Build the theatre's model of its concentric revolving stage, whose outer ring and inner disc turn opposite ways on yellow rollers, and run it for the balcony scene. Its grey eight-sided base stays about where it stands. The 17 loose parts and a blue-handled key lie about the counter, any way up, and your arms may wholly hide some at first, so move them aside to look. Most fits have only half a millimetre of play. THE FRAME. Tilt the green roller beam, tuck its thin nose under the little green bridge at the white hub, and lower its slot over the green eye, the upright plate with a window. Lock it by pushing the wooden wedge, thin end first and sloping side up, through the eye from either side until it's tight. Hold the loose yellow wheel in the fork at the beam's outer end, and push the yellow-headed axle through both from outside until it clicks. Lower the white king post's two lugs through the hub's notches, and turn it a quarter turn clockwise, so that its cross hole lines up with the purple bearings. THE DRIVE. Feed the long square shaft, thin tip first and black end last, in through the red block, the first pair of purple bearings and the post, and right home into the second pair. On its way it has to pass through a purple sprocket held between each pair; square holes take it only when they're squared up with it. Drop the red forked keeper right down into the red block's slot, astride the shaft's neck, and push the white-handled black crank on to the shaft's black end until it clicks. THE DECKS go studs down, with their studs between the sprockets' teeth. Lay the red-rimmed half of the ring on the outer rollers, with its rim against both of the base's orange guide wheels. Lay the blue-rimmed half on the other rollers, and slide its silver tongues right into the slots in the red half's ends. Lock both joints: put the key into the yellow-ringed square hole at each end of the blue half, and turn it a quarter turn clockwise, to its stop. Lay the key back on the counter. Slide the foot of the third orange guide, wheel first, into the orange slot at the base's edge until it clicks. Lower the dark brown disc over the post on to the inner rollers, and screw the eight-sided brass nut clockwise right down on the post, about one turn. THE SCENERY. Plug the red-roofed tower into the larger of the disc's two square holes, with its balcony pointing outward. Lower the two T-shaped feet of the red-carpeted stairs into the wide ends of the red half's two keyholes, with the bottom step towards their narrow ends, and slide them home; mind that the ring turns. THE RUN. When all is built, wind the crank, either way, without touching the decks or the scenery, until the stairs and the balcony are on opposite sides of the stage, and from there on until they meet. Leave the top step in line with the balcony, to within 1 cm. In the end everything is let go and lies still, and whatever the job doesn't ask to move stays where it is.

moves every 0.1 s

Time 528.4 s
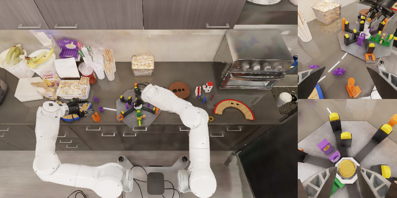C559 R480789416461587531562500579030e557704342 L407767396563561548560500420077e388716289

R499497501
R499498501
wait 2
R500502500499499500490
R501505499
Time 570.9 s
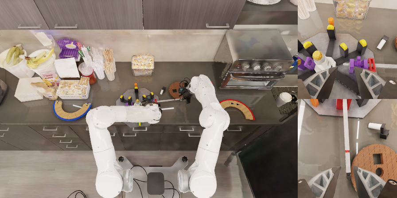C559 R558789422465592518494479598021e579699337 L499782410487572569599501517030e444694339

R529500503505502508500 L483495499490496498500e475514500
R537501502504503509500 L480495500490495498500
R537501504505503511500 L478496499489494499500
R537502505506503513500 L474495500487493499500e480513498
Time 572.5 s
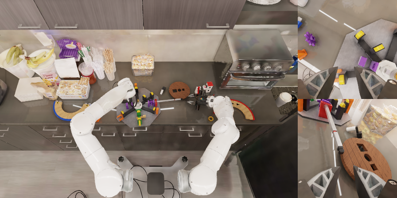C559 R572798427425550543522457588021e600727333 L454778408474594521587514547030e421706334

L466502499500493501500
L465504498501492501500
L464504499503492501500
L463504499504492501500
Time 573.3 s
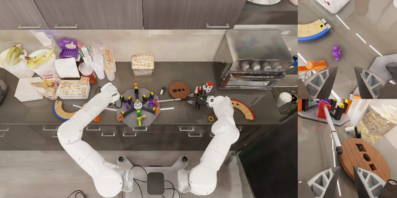C559 R572798427425550544523457587021e600727333 L425783407468591525574508567030e407708323

L486505499504496500500
L486506500505496500500
L485507498504497500500
L490506498503498500500
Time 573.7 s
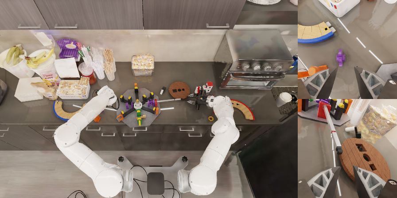C559 R572798427425550544523457587021e600727333 L420785407467590529570503571030e404710320

L491505498502498500500
L493504499502498500500
L493504499
L493504499501498500500
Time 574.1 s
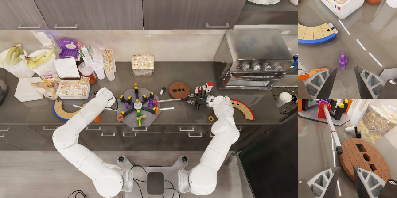C559 R572798427425550544523457587021e600727333 L417786407466589531568501573030e403711319

L492504499502498500500
L494504499
L497503498
L498502499
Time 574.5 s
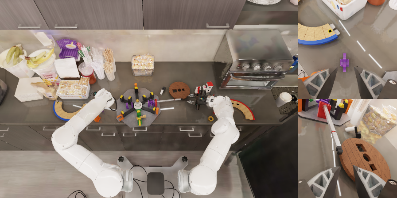C559 R572798427425550544523457587021e600727333 L415787407466588532567499574030e402711318

L498501499
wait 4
L495511503
L492519505
L492517504
L494512505
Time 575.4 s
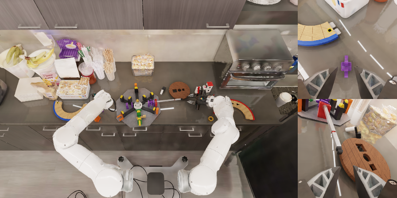C559 R572798427425550544523457587021e600727333 L413793408466588532567499574030e402713319

L495511505
L495510503
L497508503500501500500
L498506503
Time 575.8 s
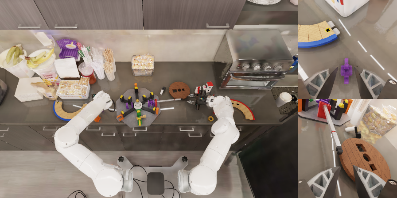C559 R572798427425550544523457587021e600727333 L411797410466588532568499574030e402715319

L498505502
L498505503e504496504
L497506503e504496504
L497503504
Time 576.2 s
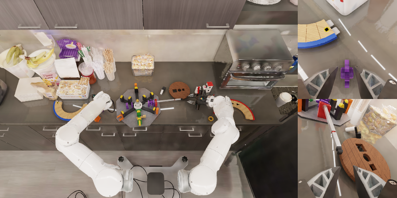C559 R572798427425550544523457587021e600727333 L410799410466588532568500573030e403714320

L499501502
hold
hold
hold
L501500501500500500471
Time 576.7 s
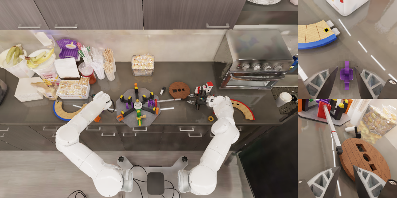C559 R572798427425550544523457587021e600727333 L410799411466588532568500573023e403714321

L501500500500500500471
L500500500500500500484
L500500500500500500493
L499500500500500500494
L499500500500500500494
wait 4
L500485500
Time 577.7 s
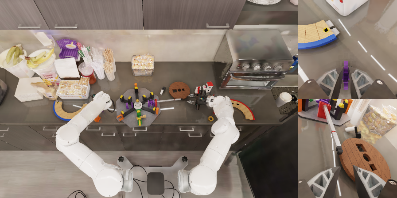C559 R572798427425550544523457587021e600727333 L409799410466588532568500573008e403713320

L501469500
L510458503503503500494
L518457503504507500494
L528461503506511501494
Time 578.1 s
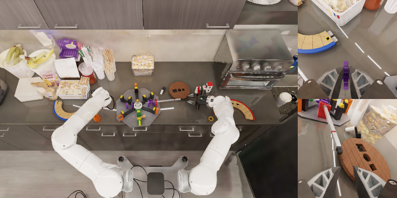C559 R572798427425550544523457587021e600727333 L414783411467587537573498569008e402709317

L535463504508513502494
L538474503507514502494
L537482503507513502494
L530488502506511502494
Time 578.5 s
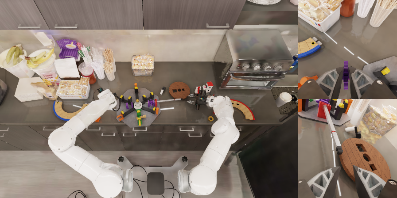C559 R572798427425550544523457587021e600727333 L427774412472582551584495554008e401707315

L532491503506510502494
L535494503507511503494
L534496503507511503494
L534500502506510503494
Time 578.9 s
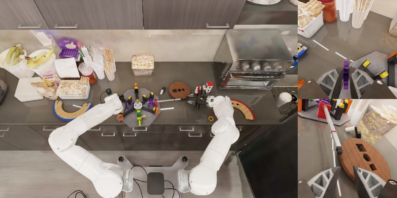C559 R572798427425550544523457587021e600727333 L440772413477575562591494541008e402706316

L536503502507511503494
L532504501506510503494
L531509500506510504494
L532512502507511505494
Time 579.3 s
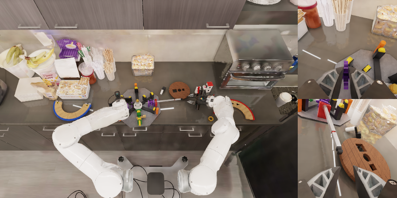C559 R572798427425550544523457587021e600727333 L453774415483566573596495526008e405706319

L528513500505509504494
L521512500504506503494
L517512500504505502494
L514512500503505502494
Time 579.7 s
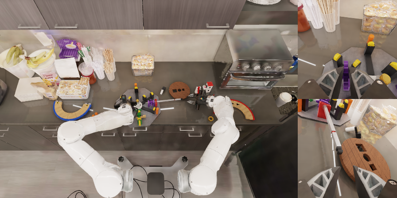C559 R572798427425550544523457587021e600727333 L461779415487561578598498517008e408708323

L511509500502504501494
L509507500502503501494
L508505500
L508505500501502501494
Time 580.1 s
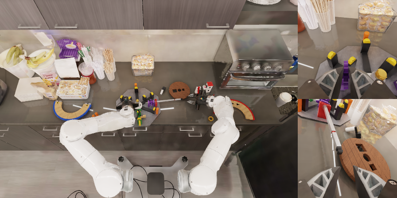C559 R572798427425550544523457587021e600727333 L464782415489559580599499514008e409708326

L507504501502502501494
L507505500502502501494
L507504500e507494505
L504503500e506493503
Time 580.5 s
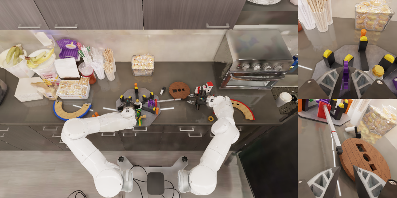C559 R572798427425550544523457587021e600727333 L466784415490557581599500512008e411708327

L502498501
hold
L502498500
L502499500
L502499500
hold
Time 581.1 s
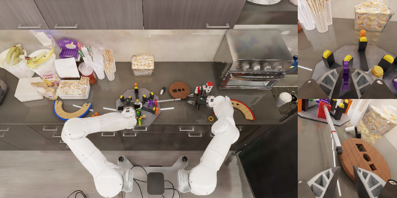C559 R572798427425550544523457587021e600727333 L466784415490557581599500511008e412708328

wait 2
L500502501501501500494
L500505501
L498508499
L498507500
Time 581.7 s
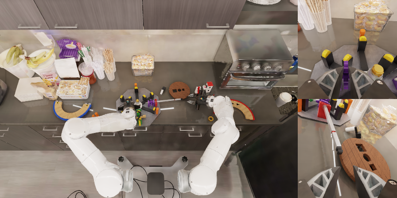C559 R572798427425550544523457587021e600727333 L467785415491556582599500511008e412708328

L499507501
L499507500e505497504
L499507500e506495504
L499506501
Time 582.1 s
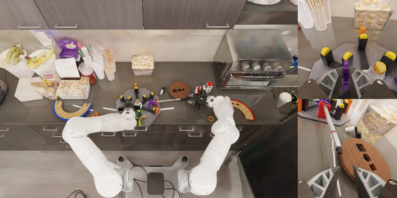C559 R572798427425550544523457587021e600727333 L467787415491556582599500511008e413707329

L499507501
L500506500
L500507500
L499508500
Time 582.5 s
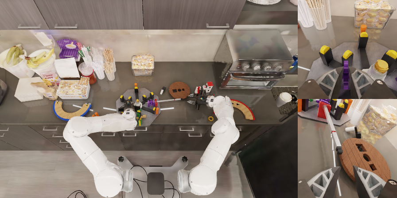C559 R572798427425550544523457587021e600727333 L467789416491556582599500511008e414708330

L499507499
L499507500e506496504
L499508500e508496505
L499506501
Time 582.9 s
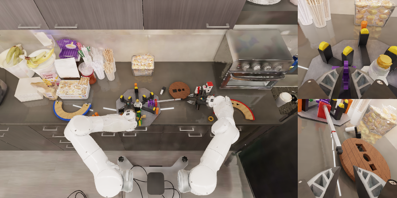C559 R572798427425550544523457587021e600727333 L467792415491556582599500511008e416707331

L499503501
L499502500
hold
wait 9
R500500500500500500479
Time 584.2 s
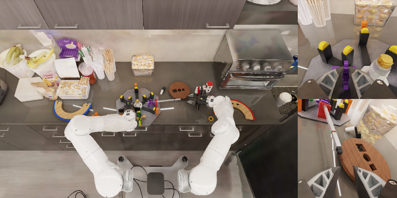C559 R572798427425550544523457587015e600727333 L467793416491556582599500510008e416707331

R500500500500500500479
R500500500500500500492
hold
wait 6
R491500499500500499508 L500500500501500500508
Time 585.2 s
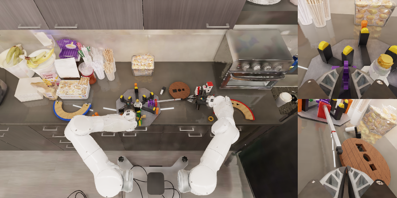C559 R571798427426550544523457587000e600726333 L467793416491556582599500510008e416707331

R483500497
R483499496
R489501497
R487501498
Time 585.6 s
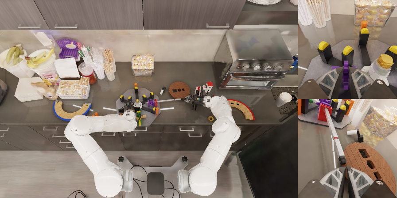C559 R565798427426550544523457587000e599722333 L466793416491556583599500510008e416707331

R482500497 Le505494502
R479499496 Le505493502
R477500495
R478501496
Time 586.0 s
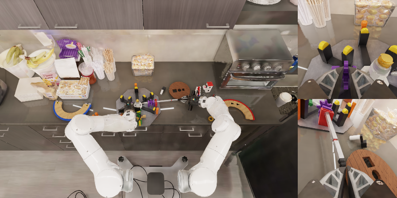C559 R558798426426550545523457587000e598718334 L467793416491556583599500510008e417706332

R478501496
R478500496
R478500496
R480500497
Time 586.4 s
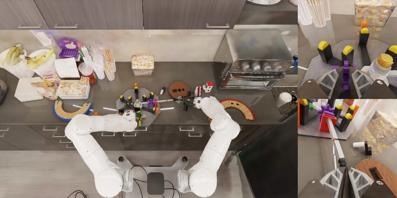C559 R549798425426550544523457587000e595715335 L466793416491556583599500510008e417706332

R484500497
R487500497
R493500498
R494500498e502500499 Le504495501
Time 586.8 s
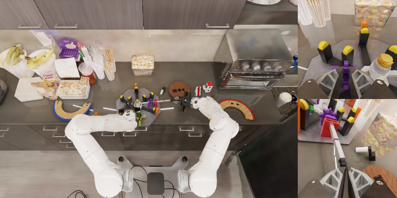C559 R545798424426551544522457587000e594713335 L466793416491556583599500510008e418706332

R494500499 Le504495501
R492499499
R493500499
R492499499
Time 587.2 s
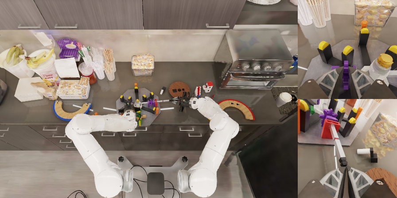C559 R542798424426551544522457587000e594713335 L466793416491556583599500510008e418705332

R492499499
R495499499
R498499500
hold
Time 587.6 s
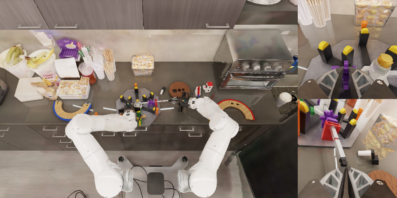C559 R541798424426551544522457587000e593713335 L466793416491556583599500510008e418705332

hold
hold
R496499499501500500490
R494499499
R493500498
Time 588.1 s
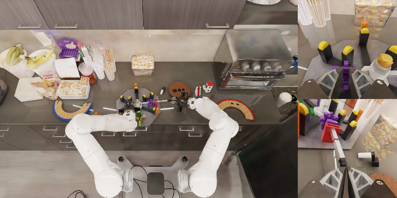C559 R539798424426550544523456587000e593712336 L466793416491556583599500510008e419705332

R494501499
R494501499
R494500499
R496500499
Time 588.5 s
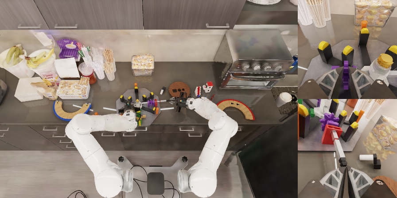C559 R537798423426550544522456587000e592712336 L466793416491556583599500510008e419705332

R498500499
hold
hold
L500500500500500500514
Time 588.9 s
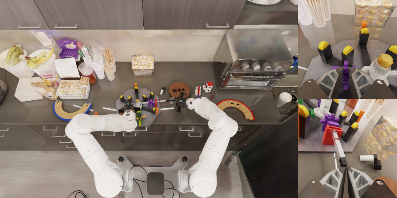C559 R537798423426550544522456587000e592712336 L466793416491556583599500511010e419705332

hold
L501500500500500500496
L502500500500500500495
L502500500
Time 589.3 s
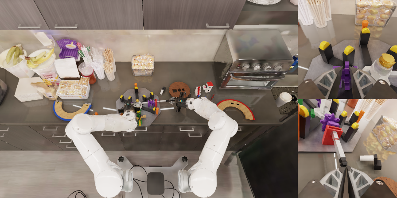C559 R537798423426550544522456587000e592712336 L466793416491556582599501511013e419705332

hold
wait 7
R498500500
R496500500
R495500499
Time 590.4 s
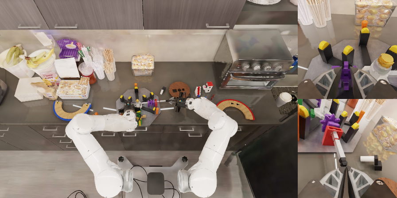C559 R536798423426550544522456587000e592711336 L466793416491556582599500511014e419705332

R494499499
R494499499
R493500499
R492500499
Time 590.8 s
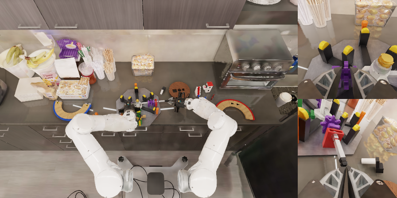C559 R534798423426550545523456587000e591711336 L466793416491556582599500511014e419705332

R492500499
R493499499
R493499499
R494499499
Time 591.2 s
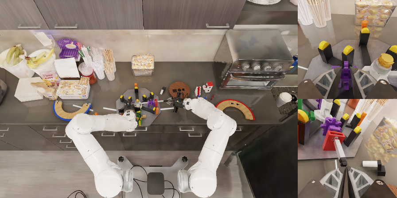C559 R532798423426550545523456587000e590710337 L466793416491556582599500511014e419705332

R494500499
R494500499e492497503
R494499499e492497503
R494499498
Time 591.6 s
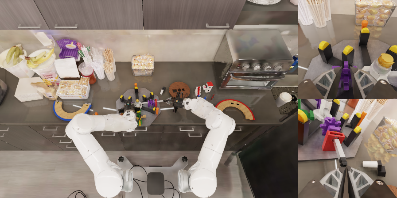C559 R531798423427551545523456587000e588710337 L466793416491556582599500511014e419705332

R500500500500500500500
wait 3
R498500499
R497499499
R496499499
R495499498500499501500
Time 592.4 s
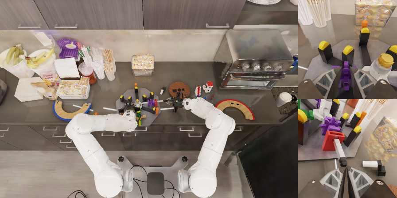C559 R531798423427551545523456587000e588709337 L466793416491556582599500511014e419705332

R494499498
R493498498499498502500
R494498498
R494498498
R500500500500500500500
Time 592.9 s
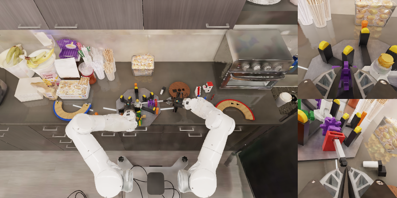C559 R531798423427551544523457587000e588710337 L466793416491556582599500511014e419705332

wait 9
R498499498
R497498497500499501500
R497498497
R496498498
